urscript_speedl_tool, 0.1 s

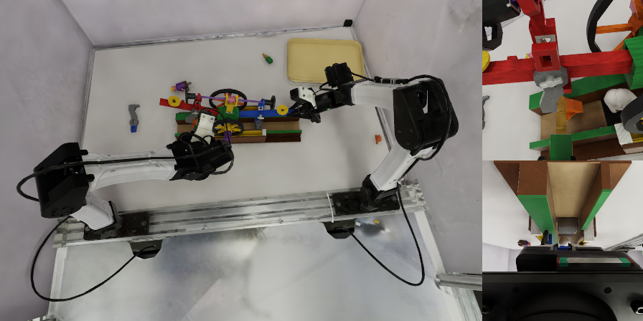R 156 796 475, -85 53 -2, 2 0 -100, 14. L -148 742 378, -17 50 85, 91 41 -6, 13. Camera 885, -1 93 36, 100 2 0

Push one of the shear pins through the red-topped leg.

speedl(in_tool([0.000, 0.000, 0.000, 0.00, 0.00, 0.00]), a=5) # right
rq_move(255) # right
speedl(in_tool([0.000, 0.000, 0.000, 0.01, -0.02, -0.02]), a=5) # left
rq_move(255) # left
